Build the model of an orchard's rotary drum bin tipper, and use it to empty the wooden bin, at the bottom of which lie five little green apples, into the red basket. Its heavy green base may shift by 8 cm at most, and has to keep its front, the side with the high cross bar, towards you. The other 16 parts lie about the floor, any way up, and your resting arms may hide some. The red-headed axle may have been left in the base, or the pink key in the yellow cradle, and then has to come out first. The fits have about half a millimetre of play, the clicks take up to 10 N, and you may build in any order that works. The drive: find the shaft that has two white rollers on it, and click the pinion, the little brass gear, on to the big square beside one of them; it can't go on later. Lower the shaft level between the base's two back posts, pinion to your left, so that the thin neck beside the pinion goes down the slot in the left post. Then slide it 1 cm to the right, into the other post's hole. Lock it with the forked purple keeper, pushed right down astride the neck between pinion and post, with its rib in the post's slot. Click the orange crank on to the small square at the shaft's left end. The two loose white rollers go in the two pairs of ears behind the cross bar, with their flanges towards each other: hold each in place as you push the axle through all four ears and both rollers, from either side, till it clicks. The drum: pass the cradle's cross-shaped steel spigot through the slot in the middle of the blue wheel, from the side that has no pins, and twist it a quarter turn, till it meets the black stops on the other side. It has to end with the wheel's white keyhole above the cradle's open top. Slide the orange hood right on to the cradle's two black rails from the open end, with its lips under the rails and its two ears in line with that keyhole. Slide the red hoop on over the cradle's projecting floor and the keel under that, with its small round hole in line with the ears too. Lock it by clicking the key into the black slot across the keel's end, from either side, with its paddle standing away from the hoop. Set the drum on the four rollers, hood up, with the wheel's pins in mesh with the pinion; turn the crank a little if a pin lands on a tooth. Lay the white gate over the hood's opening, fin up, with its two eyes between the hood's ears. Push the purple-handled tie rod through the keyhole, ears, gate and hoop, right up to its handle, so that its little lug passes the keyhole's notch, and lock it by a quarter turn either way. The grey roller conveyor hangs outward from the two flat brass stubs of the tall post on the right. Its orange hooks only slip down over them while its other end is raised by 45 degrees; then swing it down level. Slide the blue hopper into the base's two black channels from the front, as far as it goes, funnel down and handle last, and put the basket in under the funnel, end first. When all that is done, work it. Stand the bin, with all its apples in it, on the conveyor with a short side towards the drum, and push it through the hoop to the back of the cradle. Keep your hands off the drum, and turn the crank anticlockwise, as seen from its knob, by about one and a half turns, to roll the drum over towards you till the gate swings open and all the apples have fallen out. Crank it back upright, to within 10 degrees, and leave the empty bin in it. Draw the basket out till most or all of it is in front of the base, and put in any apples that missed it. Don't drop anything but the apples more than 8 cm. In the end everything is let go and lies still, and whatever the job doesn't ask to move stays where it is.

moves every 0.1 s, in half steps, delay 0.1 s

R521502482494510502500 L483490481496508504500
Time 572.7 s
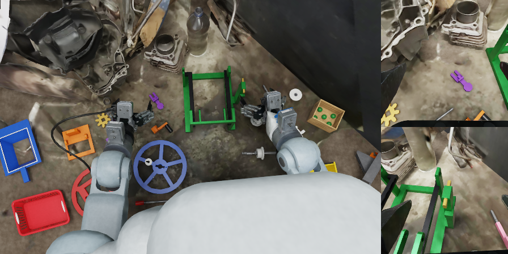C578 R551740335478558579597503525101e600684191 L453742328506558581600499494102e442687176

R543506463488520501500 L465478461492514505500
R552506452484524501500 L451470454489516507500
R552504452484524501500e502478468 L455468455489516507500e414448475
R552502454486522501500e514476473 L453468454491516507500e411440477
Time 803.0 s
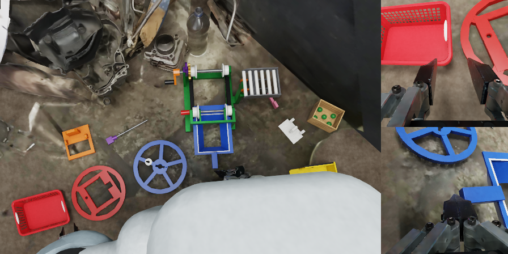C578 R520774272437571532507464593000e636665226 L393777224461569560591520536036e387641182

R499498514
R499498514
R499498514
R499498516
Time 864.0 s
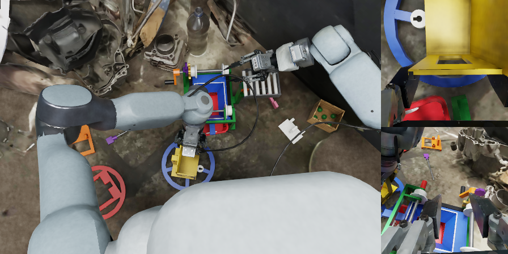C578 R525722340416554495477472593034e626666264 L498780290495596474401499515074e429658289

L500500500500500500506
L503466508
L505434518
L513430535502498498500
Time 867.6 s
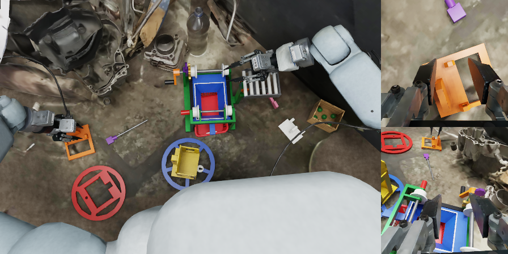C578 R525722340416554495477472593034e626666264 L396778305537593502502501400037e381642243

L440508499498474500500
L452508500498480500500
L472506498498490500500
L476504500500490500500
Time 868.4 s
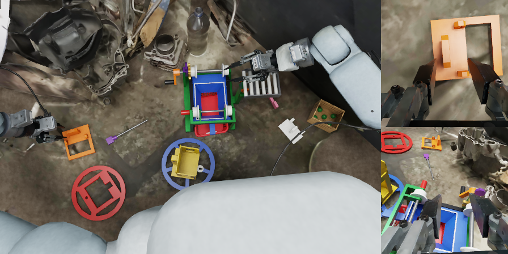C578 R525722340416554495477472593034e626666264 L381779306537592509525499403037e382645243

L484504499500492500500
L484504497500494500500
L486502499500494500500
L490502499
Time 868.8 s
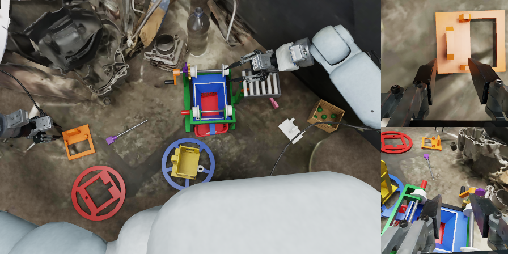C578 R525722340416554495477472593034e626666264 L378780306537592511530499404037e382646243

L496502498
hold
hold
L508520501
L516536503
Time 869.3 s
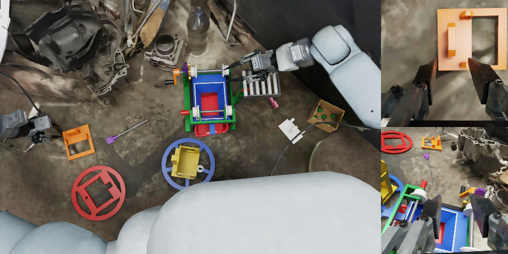C578 R525722340416554495477472593034e626666264 L377780306536592511531499405037e383647243

L518540501
L508532499
L502526498
L504520500
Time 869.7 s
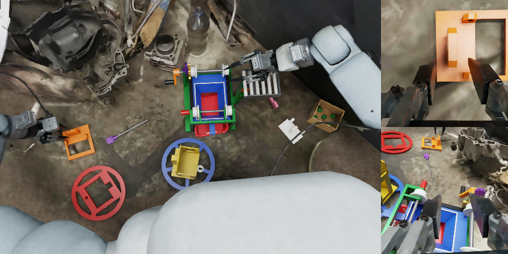C578 R525722340416554495477472593034e626666264 L381787307537592511531499405037e386652246

L504516500
L502516498
L502512498
L502512498
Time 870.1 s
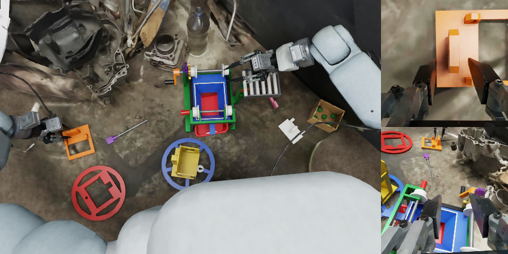C578 R525722340416554495477472593034e626666264 L382790308537592511531499405037e388654248

L502512500
L504512498
L500508498498500500464
L498504498498500500464
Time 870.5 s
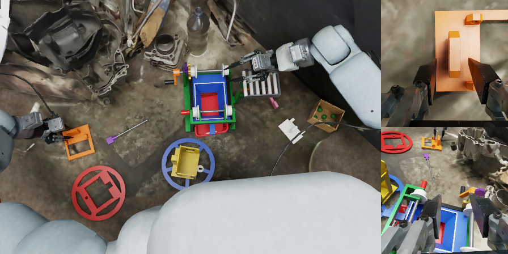C578 R525722340416554495477472593034e626666264 L383792308537592511531499405031e389656249

L498502498500500500475
L498500500500500500491
L498500498500500500491
L498500498500500502491
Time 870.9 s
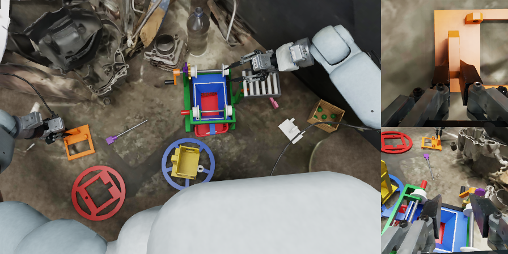C578 R525722340416554495477472593034e626666264 L383793308537592511531499405010e390656249

hold
hold
hold
hold
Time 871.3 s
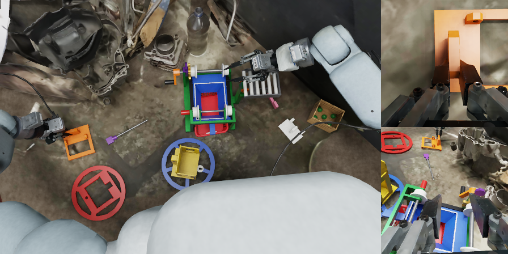C578 R525722340416554495477472593034e626666264 L383792308536593511531499405010e389656249

hold
R494496494491508509500 L502470500
R491490485481516519500 L504442500
R496496478476520520500 L531438510514502497491
R496496480477520518500 L561452515524504496491
R492494477476520520500 L580460506524506496491
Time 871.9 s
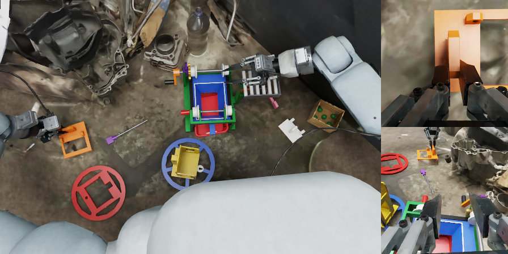C578 R523720338409542499491483598034e627667259 L383783309535592516531505405010e382646241

R490490479478520520500 L580460506526504496491
R492494477478520520500 L578460508526504496491
R492490477478520520500 L574462502524504496491
R492492475476518520500 L574460506524504496491
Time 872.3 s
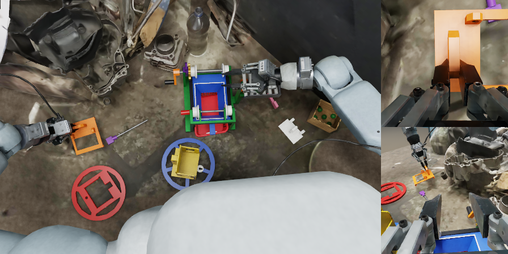C578 R522718334404528508507498600034e629669250 L396775311536587533529523407010e377637231

R492490475476518520500 L572462503524504498491
R490492477476520520500 L572462505524504498491
R490492475478520520500 L572462501524504498491
R490490475478518522500 L568462503524504498491
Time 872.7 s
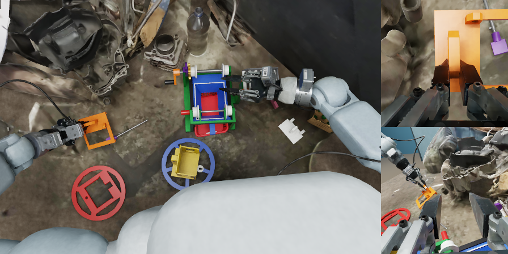C578 R520716331403517517519515597034e630671243 L407768313537581546528538412010e375633226

R488490475476518522500 L568462501524504496491
R488490477476520522500 L568462503524502496491
R490490475478520522500 L566464501524502498491
R488488475478518520500 L568464501524502498491
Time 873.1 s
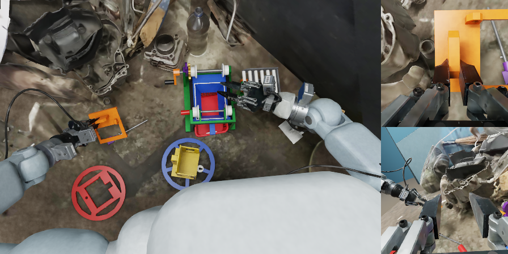C578 R519713327405504531530537588034e630672232 L421759315538569562526556421010e375630222

R488488477478518520500 L566464501524502498491e501510486
R488486477478518522500e484512443 L566464503524504498491e503516488
R490488475478520522500e481512438 L566462505524502498491
R490488477476520522500 L564460507524502498491
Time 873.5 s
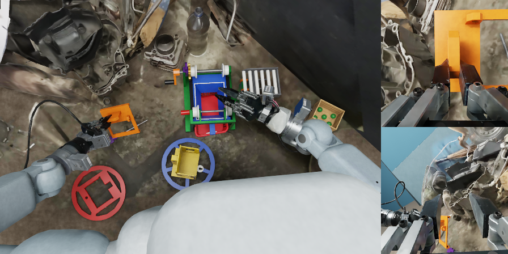C578 R517711323410496544535555576034e628674221 L433751316539556573525570433010e375632221

R490486477478520522500 L566462505524502498491
R490484477478520522500 L564464505524502498491
R490486477478520522500 L566464503524504498491
R490484479478520522500 L564464505524502498491
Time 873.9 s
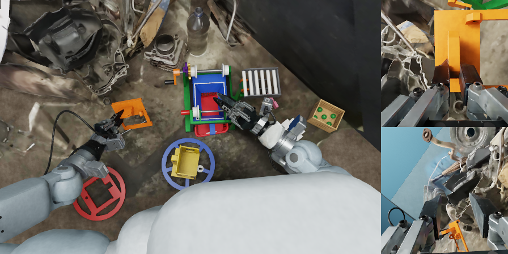C578 R516709319419491559535572560034e624675210 L445743318541541581524581447010e376637222

R490486479478520522500 L562464505524502498491
R490484479478520522500 L562464503524504498491
R490486477478520522500 L560464505524502498491
R490484477478518522500 L560464505524502498491
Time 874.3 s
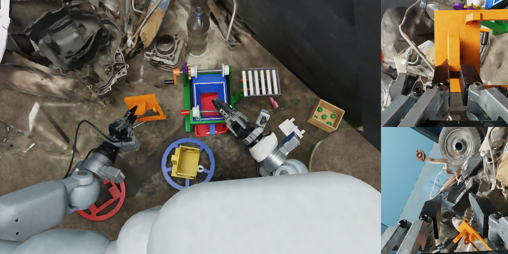C578 R515707316431490572531585542034e619676200 L457735319542525587523590463010e378644223

R490486477478518522500 L560464505524502498491
R493488487487512515500 L558466506524502500491
R494494494496504506500 L558466506524502500491e524550498
L556464506524502498491e526550498
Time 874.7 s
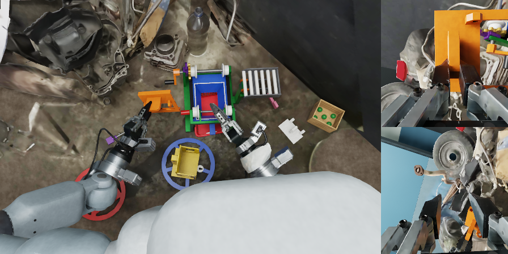C578 R513706313440491579524593529034e614675192 L470727320544509589523595479010e382653225

L554464508526500498491
L553466510526500500491
L555466510524502500491
L553464510526502500491
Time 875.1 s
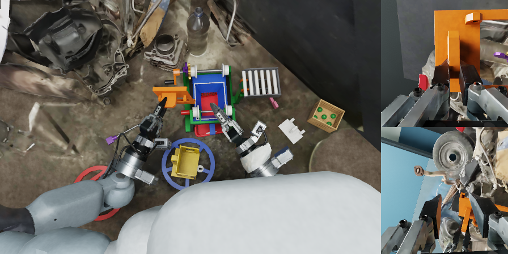C578 R513705313440491579524593529034e614675192 L482719321546492589524597497010e388663226

L553462510526500500491
L549468510522500500491
L541472509520502500491
L531476510518500499491
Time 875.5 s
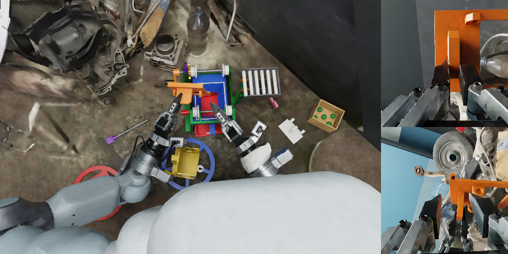C578 R513705313440491579524593529034e614675192 L493712322547476585524596513010e394671229

L516488507510500501491
L514490505506500500491
L514490505508500501491e514514497
L518488505508500499491e516518497
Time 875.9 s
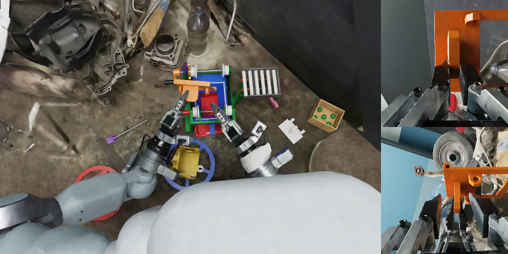C578 R513705313440491579524593529034e614675192 L498708323547470583524595521010e398674231

L512492505506500498491
L512492503506500498491
L510492505506500500491
L510490505506500500491
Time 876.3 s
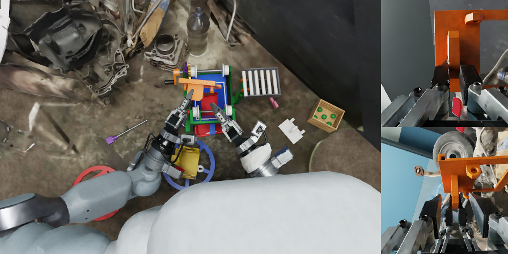C578 R513705313440491579524593529034e614675192 L501707323548466581524594525010e400677231

L510490507506500500491
L506494504
L500498504
hold
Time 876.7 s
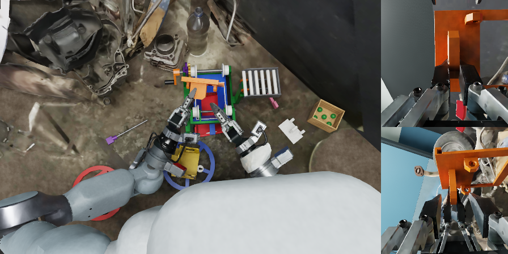C578 R513705313440491579524593529034e614676192 L502705324548464580524593527010e401677232

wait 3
R487498517
R476496530
R472494530500500500500
R478500524
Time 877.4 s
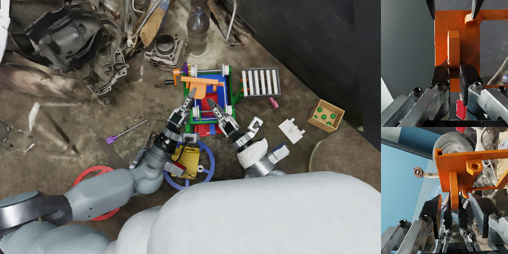C578 R510705317440491580524593528034e612678193 L502705324548464580524593528010e401678232

R482500521
R485500517
R487500513
R489502511
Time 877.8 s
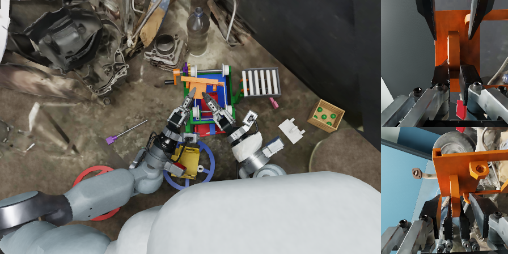C578 R507704321441491580524593528034e609681196 L502705324548464580524593528010e401678232

R491502509
R491502507
R489500509
R489500509
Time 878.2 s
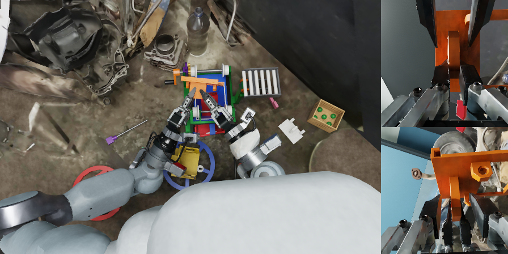C578 R506704322441491580524593528034e608683197 L502705324548464580524593528010e401678232

R494500506500500500465
R496504502498500500465
R498504500498500500477
R498502500500498500491
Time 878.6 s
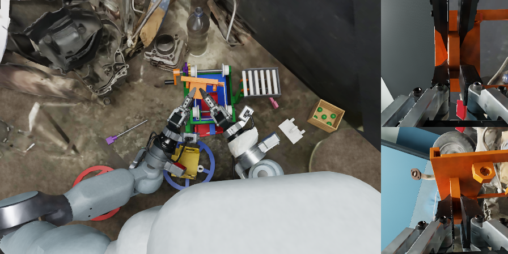C578 R505704323441491580524593528010e607684198 L502705324548464580524593528010e402678232

R498502500500498500491
R498502500500498500491
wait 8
L500498500
L500498500500500498527
L500498500500500498527
L500500502500500500522
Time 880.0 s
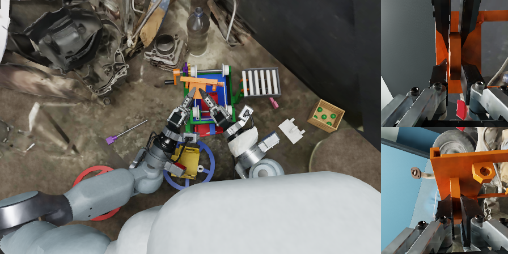C578 R505704323440492579524593528010e607684198 L502705324548463580525593528021e402678232

R502496502 L498502502500500502507
R502496502 L498504502
L496504502
L498504500
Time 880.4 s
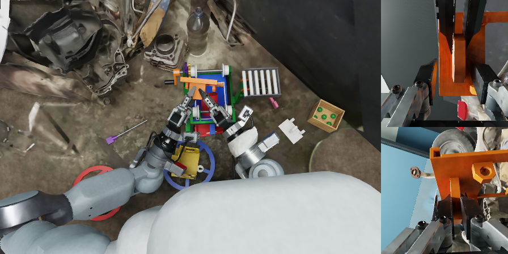C578 R505704323440492579524593528010e607684198 L502704324548463580525593529036e401677232

L498504500
L498504502
L485514481
L473524460
L466538447496500502500
L464540447494500504500
R501512484505492488491 L461546455483502515500e463466459
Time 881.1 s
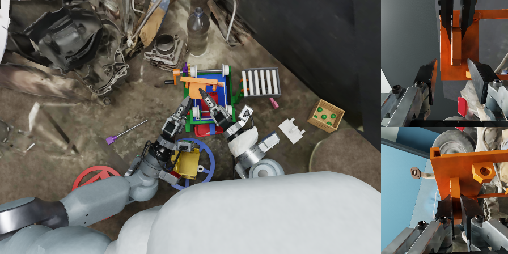C578 R505704323440492580524593528010e608683199 L497708317548463580524593528036e399675228

R500524468512482477491 L459554463474504522500e449446464
R501532460512478473491 L456546467474506524500
R501536460512478473491 L460544467474506524500
R499534460512476473491 L460544469474506524496
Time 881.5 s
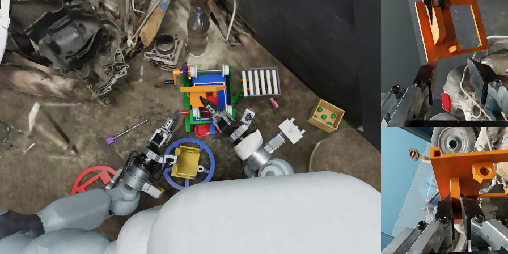C578 R505708319432495573533587537010e614680201 L490718310554482582512598514036e391667223

R499534460512476473491 L462544469476506522500
R501534460512478473491 L460544469476506522500
R501534460512478473491 L460546467474506524500
R501534460512478473491 L460544467474506524500
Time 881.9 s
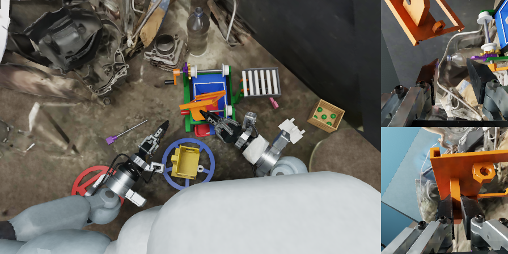C578 R505715310419505559543573553010e624674206 L480729303559510580492599494032e382652221

R499530460512476473491 L462544467474506524500
R499530460512476473491 L460544467474506524500
R501530462512478473491 L460544469474504522500
R501530460512478473491 L460544469476504522500
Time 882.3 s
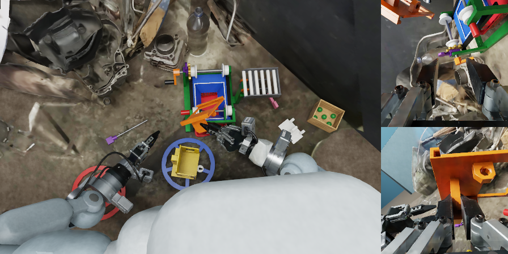C578 R506722302413517546546558567010e630669211 L472739297558535574473593476032e377641219

R499530460512478475491 L460544467476506524500
R501528460512478475491e515484513 L458544469474506524500
R501530460512478473491 L458544469474506524500
R501528462512478473491 L458544469476506524500
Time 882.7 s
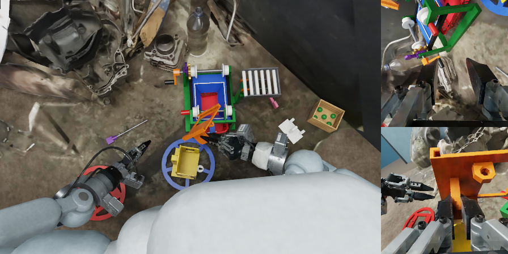C578 R506728293411531534545542579010e635664215 L463749290552558563456581462032e375633218

R501528460512478473491 L458544469476504524500
R501528460512478473491 L460544469476504524500
R499528460512478475491 L460542469474506522500
R499528460512478475491 L458542471474506522500
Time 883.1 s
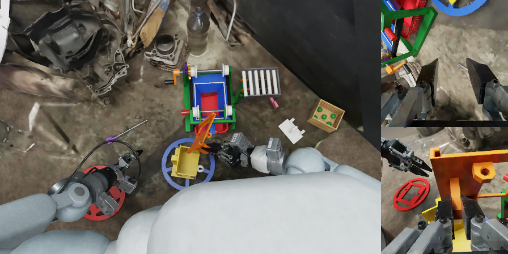C578 R507735286414546523538526589010e637662219 L454759283542577548441564450032e374630218

R501528460512478473491 L456542475476504524500
R501526460512478473491 L458544473476506524500
R499526462512478475491 L460544473476506524500
R499528460512478475491 L454546474476504524500e506530504
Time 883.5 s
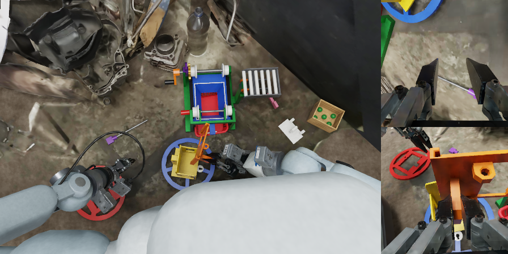C578 R508741278422561515527510596010e638661222 L446768276529591531429542443032e375631220

R499528460512476475491 L456546473476506524500e508536507
R495526460507486486491 L458544473478504522500
R497526466 L466536477483504519500
R501528466 L469528484485502515500
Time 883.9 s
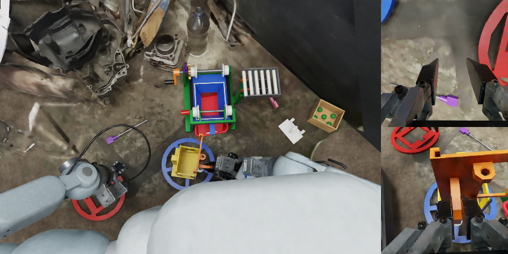C578 R508747271429570511516500599010e637662225 L438777270514598515422520441032e376638222

R504522478 L481516489491500509500
R501510488 L485514489491500507500
R500504496 L483518487491502509500
R500504496 L483516489491502507500
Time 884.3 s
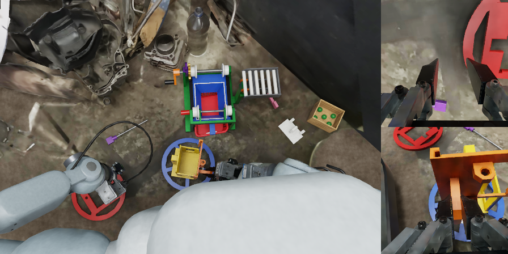C578 R508750268430570511516500599010e637662223 L434781268507599508420510441032e377641224

R500504496 L485514487492500505500
R500504496 L485512491494500506500
R500504496 L489512489494502506500
R500504496 L487512489493502508500
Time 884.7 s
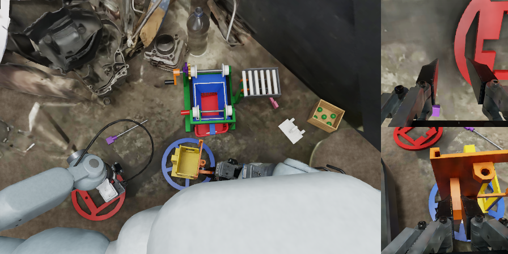C578 R508750268430570511516500599010e637662223 L432783267504600504419505441032e378643225

R500502496 L487510491493500508500
L492506493
L496504496
L496502494
